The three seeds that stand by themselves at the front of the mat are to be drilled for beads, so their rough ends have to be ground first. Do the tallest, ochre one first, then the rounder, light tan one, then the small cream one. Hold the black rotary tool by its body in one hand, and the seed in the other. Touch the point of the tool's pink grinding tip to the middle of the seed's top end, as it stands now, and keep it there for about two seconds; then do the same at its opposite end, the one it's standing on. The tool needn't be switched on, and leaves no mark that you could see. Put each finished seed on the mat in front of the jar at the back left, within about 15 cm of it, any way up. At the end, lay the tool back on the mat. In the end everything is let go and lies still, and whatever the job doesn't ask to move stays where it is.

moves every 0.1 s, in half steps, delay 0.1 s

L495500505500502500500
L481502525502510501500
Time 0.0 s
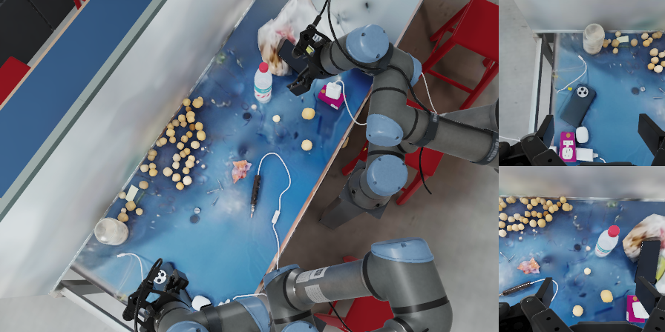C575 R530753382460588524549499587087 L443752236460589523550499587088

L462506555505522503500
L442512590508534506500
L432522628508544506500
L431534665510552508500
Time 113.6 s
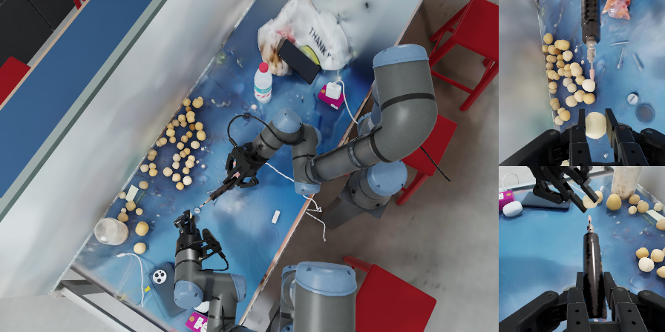C575 R478820318439564452438500579024 L448822295488562578542574448023

L500500500511424403490
L500500500511426403490
L500500500511426403490
L500500500511424403490
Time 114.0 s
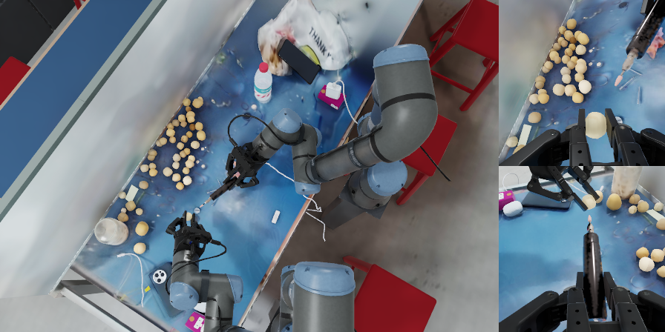C575 R479820318440564452438500579024 L448822295491561579588543477023

L500500500511424403490
L500500500511424403490
L500500498511426403490
L500500498511426403490
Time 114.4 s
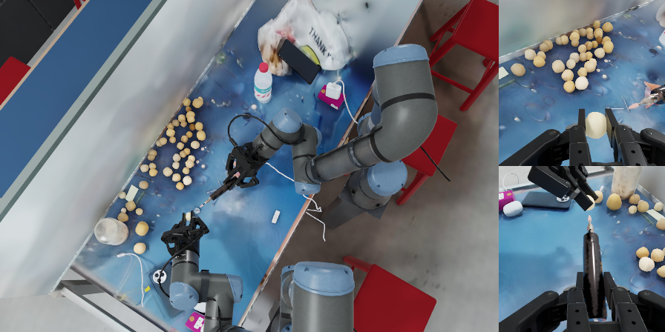C575 R479820318440564452438500579024 L448822295491561579596483524023

L500502498511426403490
L498500500511424403490
L498500499509424403490
L500500498509424403490
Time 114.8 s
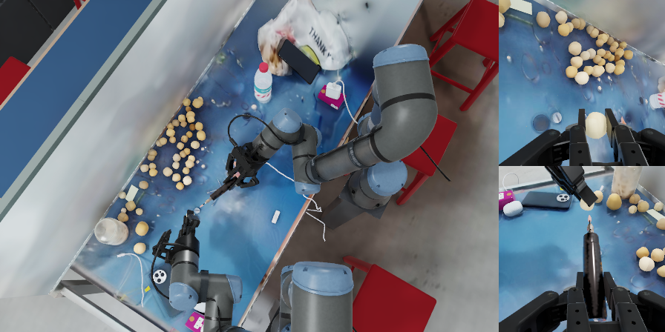C575 R479820318440564452438500579024 L448822295491560579539429559023

L500500498511426403490
L500500500511424403490
L500500500508452438490
L502502500502480473490
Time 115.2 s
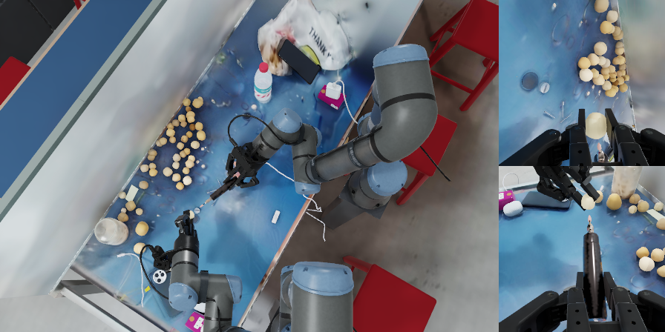C575 R479820318440564452438500579024 L448822295491561579465424555023

hold
hold
hold
hold
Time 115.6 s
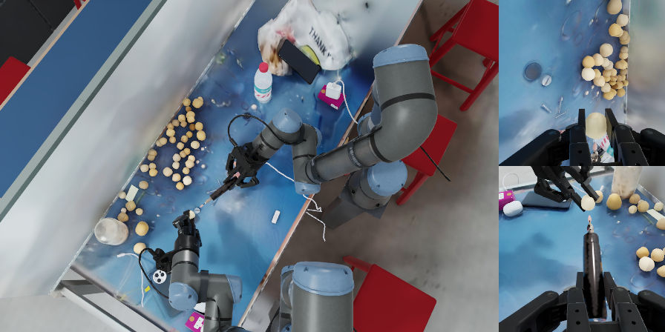C575 R479820318440564452438500579024 L448822295491561579458426553023

R497500497
R492502494
R492500494
R490500494
R490500494
R488500495
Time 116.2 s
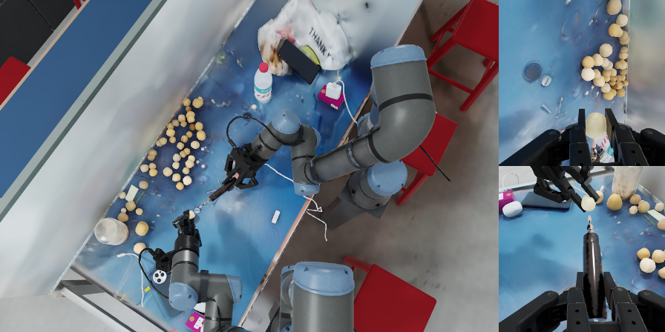C575 R478820317440564452438500579024 L448822295491561579458426553023

R488500495
R490500494
R490500494
R493500496
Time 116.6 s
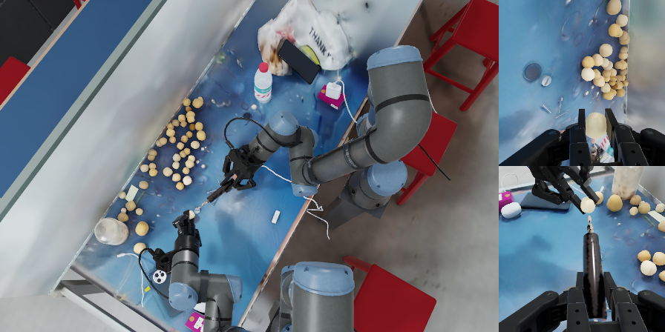C575 R476821316440564452438500579024 L448822295491561579458426553023

R493500496
R495500495
R493498496
R493498496
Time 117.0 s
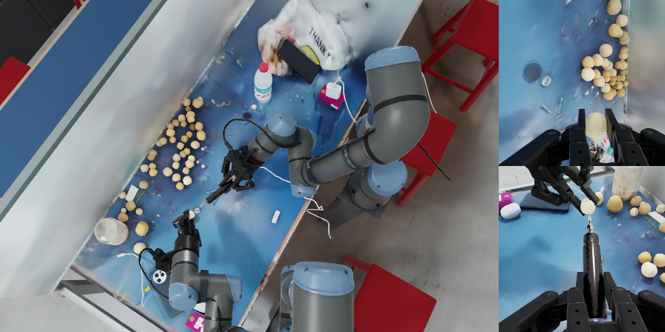C575 R475821315440564452438500579024 L448822295491561579458426553023

R493500496
R495500495
R495500495
R495498495
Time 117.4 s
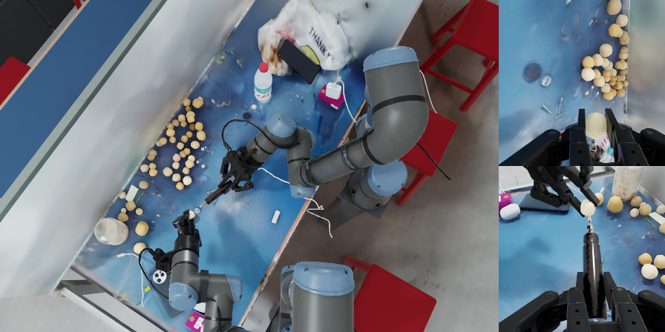C575 R474821315440564452438500579024 L448822295491561579458426553023

R493498496
R493498496
R495500495
R495500497
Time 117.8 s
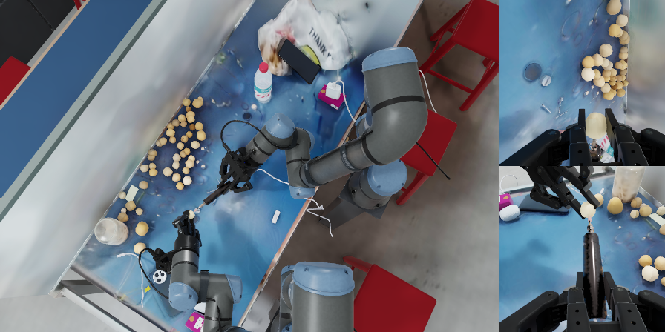C575 R474821314440564452438500579024 L448822295491561579458426553023

R497498497
R498498499
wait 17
R500498502
R503498503
R503500503
R503500503
R505502505
